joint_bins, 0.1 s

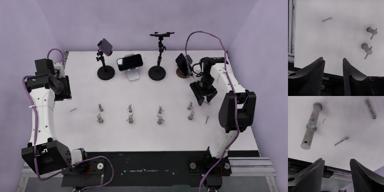R joints 4 106 89 -75 0 -20, 303 -299 114, -2 0 -100, 39 -92 -1, 43. L joints 15 74 79 -66 2 3, 266 372 222, 49 10 -87, 21 -98 0, 30. Camera -183 13 960, 52 0 -85, 0 -100 0

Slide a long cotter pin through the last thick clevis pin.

124 134 133 128 128 112 130 128 128 128 128 128 128 89
